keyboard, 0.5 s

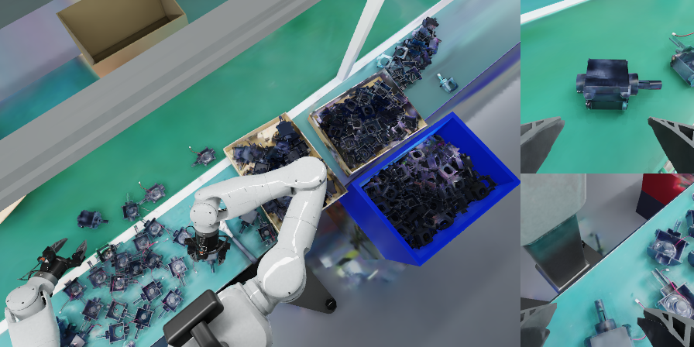R -174 1095 15, -8 78 -61, -99 0 12, 69. L -692 1172 80, 8 62 78, 99 0 -11, 70. Camera 1260, 0 96 29, 100 0 0

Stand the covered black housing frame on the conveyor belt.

esc
